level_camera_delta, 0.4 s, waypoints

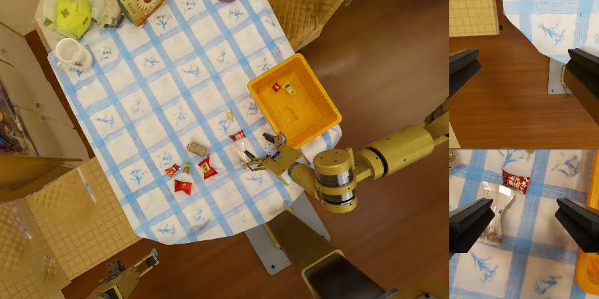R 103 826 55, -31 89 34, 73 -1 68, 70. L -250 771 -289, 2 100 2, 88 -3 47, 91. Camera 908, 0 100 5, 100 0 0

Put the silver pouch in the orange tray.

R481508440503496504501 L500500500500500500500
